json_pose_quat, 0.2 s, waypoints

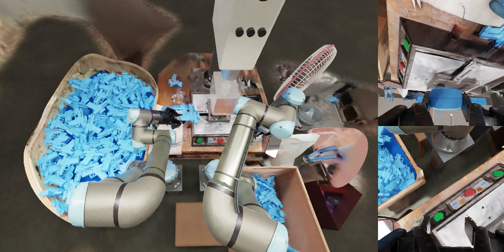R 193 -336 284, 1 14 -99, 55 82 12, 54. L 308 55 219, 29 -77 -57, 94 35 1, 46. Camera -191 32 1082, 46 -2 -89, -1 -100 2
{"right": {"position": [0.193, -0.336, 0.284], "rotation": [0.017, -0.289, -0.955, -0.069], "gripper": 0.054}, "left": {"position": [0.308, 0.055, 0.219], "rotation": [0.382, 0.505, 0.729, -0.260], "gripper": 0.046}}

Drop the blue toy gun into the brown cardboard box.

{"right": {"position": [0.221, -0.267, 0.290], "rotation": [0.018, -0.211, -0.974, -0.080]}, "left": {"position": [0.236, 0.053, 0.232], "rotation": [0.353, 0.535, 0.724, -0.257], "gripper": 0.006}}
